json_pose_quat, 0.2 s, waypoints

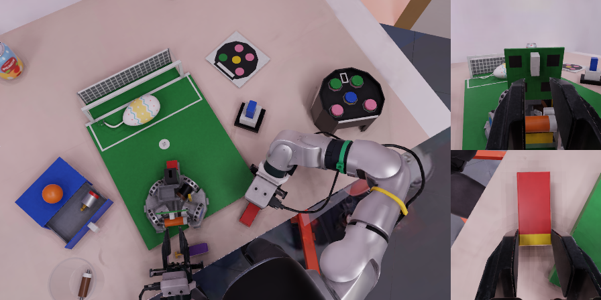R 207 -117 22, -26 50 -83, 89 46 1, 27. L 229 73 106, 89 -41 21, -42 -91 0, 21. Camera 93 36 915, 27 -17 -95, -52 -85 0
{"right": {"position": [0.207, -0.117, 0.022], "rotation": [0.249, -0.494, -0.819, -0.154], "gripper": 0.027}, "left": {"position": [0.229, 0.073, 0.106], "rotation": [0.169, 0.614, -0.137, 0.759], "gripper": 0.021}}

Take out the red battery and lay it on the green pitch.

{"right": {"position": [0.207, -0.117, 0.018], "rotation": [0.247, -0.499, -0.816, -0.153], "gripper": 0.041}, "left": {"position": [0.229, 0.074, 0.106], "rotation": [0.166, 0.613, -0.134, 0.761], "gripper": 0.022}}
